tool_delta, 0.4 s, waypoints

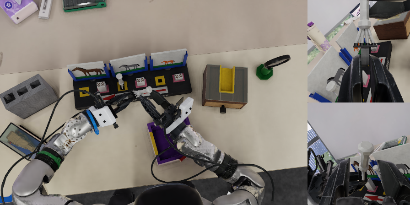R -17 769 243, -67 -18 72, 56 51 65, 34. L -68 810 251, 81 10 57, 48 45 -75, 9. Camera 958, 0 96 28, 100 0 0

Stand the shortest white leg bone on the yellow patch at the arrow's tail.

R498501510499499500501 L500500500500500500491
